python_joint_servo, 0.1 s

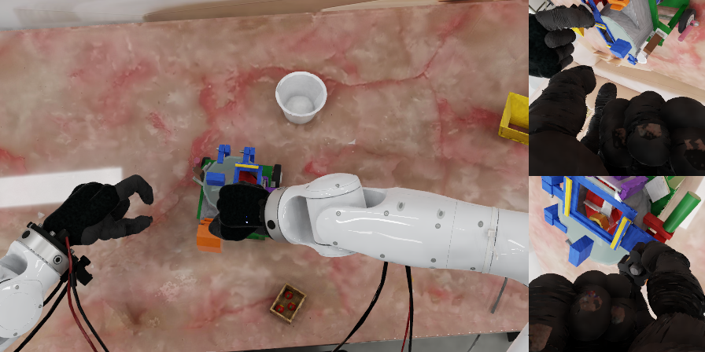R joints -14 -43 -8 -115 -56 -17 18, 383 -6 191, 1 1 -100, -38 -92 -1, 22, tips 14 -128 197, 9 -164 196, 8 -122 129, 21 -120 123, 32 -118 111. L joints 37 -9 -2 -119 -11 -10 20, 388 128 268, -8 -96 -28, 99 -6 -9, 17, tips -4 127 186, -6 160 188, -1 122 126, 9 123 120, 18 125 100. Camera 79 -20 1214, 34 -3 -94, -9 -100 0
right.servo_j([-0.247, -0.745, -0.136, -2.004, -0.980, -0.304, 0.308])
right.gripper.move(0.022)
right.move_thumb(0.014, -0.128, 0.197)
right.move_index(0.009, -0.164, 0.196)
right.move_middle(0.008, -0.122, 0.129)
right.move_ring(0.021, -0.120, 0.123)
right.move_little(0.032, -0.118, 0.111)
left.servo_j([0.642, -0.157, -0.030, -2.085, -0.193, -0.171, 0.343])
left.gripper.move(0.017)
left.move_thumb(-0.004, 0.127, 0.186)
left.move_index(-0.006, 0.160, 0.188)
left.move_middle(-0.001, 0.122, 0.126)
left.move_ring(0.009, 0.123, 0.120)
left.move_little(0.018, 0.125, 0.100)

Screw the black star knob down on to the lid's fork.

right.servo_j([-0.285, -0.753, -0.126, -2.075, -0.940, -0.121, 0.471])
right.gripper.move(0.013)
right.move_index(0.009, -0.165, 0.197)
left.gripper.move(0.020)
left.move_thumb(-0.003, 0.127, 0.186)
left.move_middle(-0.001, 0.122, 0.125)
